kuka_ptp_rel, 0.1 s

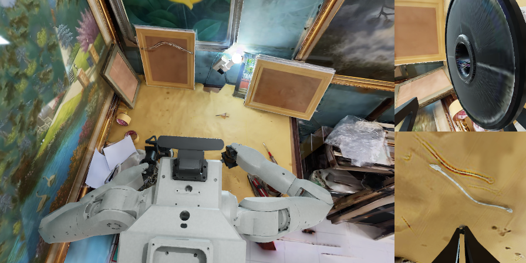R joints -23 -54 58 115 38 -27 79, 383 -192 39, 0 0 -100, 90 44 0, 5. L joints -17 54 -30 -125 -46 45 5, 444 244 137, 92 0 -38, -38 -1 -92, 89. Camera -123 -29 1325, 49 3 -87, 7 -100 1

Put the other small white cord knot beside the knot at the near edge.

R: PTP_REL {A1 0.72, A2 -1.27, A3 0.69, A4 1.65, A5 0.62, A6 1.25, A7 -0.70}
R: GRIP(1.9)
